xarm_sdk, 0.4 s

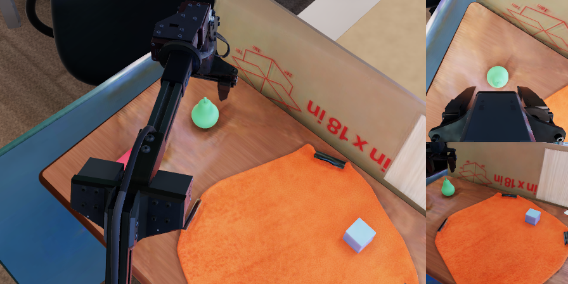R 370 230 94, 9 4 -99, 50 -86 1, 51. Camera -2 -151 818, 37 36 -85, 70 -72 0
arm.set_servo_cartesian([370.2, 230.1, 94.0, 179.5, -6.0, 30.3])
arm.set_gripper_position(850)

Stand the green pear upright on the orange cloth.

arm.set_servo_cartesian([371.6, 230.6, 84.4, 179.8, -4.4, 31.7])
